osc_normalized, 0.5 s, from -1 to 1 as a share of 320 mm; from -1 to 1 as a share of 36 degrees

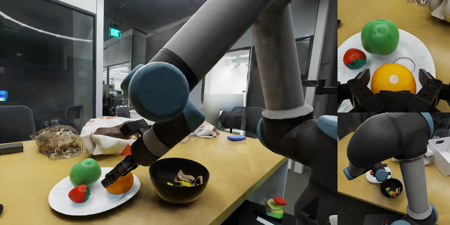R 475 226 42, 66 24 -71, 34 -94 0, 85. Camera 89 485 281, 62 -77 -11, -77 -63 6

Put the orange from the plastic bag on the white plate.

[-0.061, -0.024, 0.085, 0.000, 0.000, 0.000, -1.00]
